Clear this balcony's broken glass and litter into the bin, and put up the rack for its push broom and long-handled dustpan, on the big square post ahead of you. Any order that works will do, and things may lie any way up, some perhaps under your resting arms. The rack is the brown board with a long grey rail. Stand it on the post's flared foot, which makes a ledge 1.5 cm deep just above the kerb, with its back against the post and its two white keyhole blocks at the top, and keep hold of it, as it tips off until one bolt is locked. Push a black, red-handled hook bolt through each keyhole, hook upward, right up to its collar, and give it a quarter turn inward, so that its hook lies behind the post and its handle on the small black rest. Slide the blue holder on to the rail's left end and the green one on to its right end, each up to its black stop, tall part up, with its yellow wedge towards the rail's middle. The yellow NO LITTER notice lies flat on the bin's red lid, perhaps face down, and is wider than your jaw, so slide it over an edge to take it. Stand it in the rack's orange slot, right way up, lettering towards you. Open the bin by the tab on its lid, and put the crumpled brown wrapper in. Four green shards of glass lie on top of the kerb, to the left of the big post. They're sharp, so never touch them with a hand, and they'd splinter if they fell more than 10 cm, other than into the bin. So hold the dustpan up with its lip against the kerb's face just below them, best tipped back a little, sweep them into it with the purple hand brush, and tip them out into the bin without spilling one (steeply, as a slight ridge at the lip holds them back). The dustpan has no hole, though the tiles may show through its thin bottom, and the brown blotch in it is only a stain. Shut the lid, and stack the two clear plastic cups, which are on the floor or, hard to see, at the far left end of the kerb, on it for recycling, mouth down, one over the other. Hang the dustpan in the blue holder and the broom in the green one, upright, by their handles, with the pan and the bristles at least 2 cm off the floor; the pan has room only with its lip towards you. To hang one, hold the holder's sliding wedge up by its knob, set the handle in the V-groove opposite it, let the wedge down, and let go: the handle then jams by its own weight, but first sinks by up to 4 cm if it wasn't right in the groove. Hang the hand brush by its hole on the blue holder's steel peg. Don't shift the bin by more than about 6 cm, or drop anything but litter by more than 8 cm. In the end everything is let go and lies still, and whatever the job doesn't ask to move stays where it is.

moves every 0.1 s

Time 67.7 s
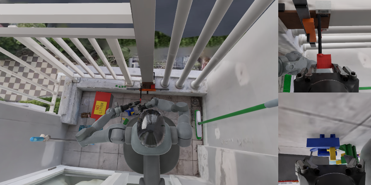C575 R453944315417551478525499403084e573844298 L482872327594500534500400500039e373816242

L502500505
L502500507
L502501506500500501490e497497511
L501501506e496495513
L501500504
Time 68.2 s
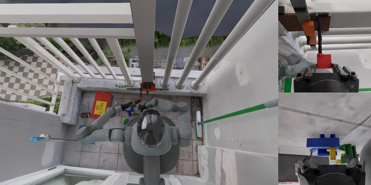C575 R453944315417551478525499403084e573844298 L483873330594500535500400500039e372816245

L501500505
L500500505
L501500505
L501500505e498498510
L501500504e498497510
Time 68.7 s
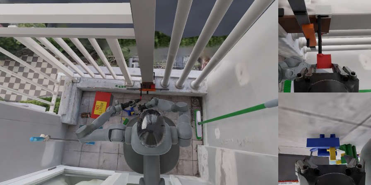C575 R453944315417551478525499403084e573844298 L483873332594500535500400500039e372816247

hold
hold
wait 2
L501500507
L501500515
L501500519
